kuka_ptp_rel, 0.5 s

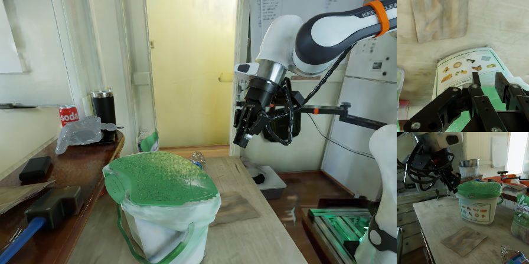R joints 8 -43 -33 -150 1 128 -40, 396 -120 256, 36 28 -89, -35 93 14, 26. Camera 507 412 485, 1 -94 -35, -100 -1 -1

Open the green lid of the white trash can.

PTP_REL {A1 29.91, A2 5.59, A3 -32.44, A4 7.84, A5 14.94, A6 5.66, A7 -29.21}
GRIP(0.2)
